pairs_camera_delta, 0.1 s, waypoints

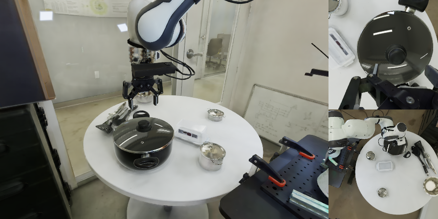R -77 -9 635, -3 91 42, -90 16 -40, 88. Camera 502, 3 -89 -45

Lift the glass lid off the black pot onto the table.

position x=-5 y=+8 z=+11 rotation rx=+1.1 ry=+0.4 rz=+0.4
